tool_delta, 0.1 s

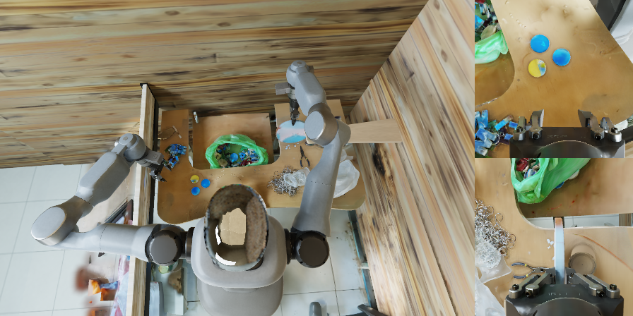R 261 1085 648, 10 97 -21, 0 21 98, 13. L -354 1133 389, 20 98 -6, -31 0 -95, 54. Camera 1258, -1 92 39, 100 2 0

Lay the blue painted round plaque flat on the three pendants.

R518497482500500500487 L500500500500500500501
